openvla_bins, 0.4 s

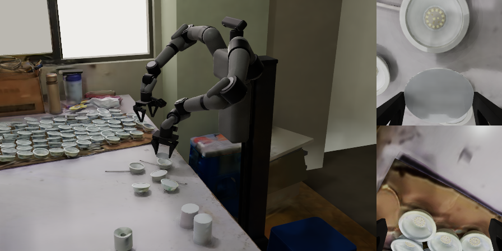R -208 -40 2139, 0 94 34, -53 29 -80, 90. L -109 124 1865, -14 90 41, 95 24 -21, 60. Camera 849, 0 -94 -34

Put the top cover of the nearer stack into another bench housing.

128 128 128 128 128 128 255 127 130 151 130 132 131 166
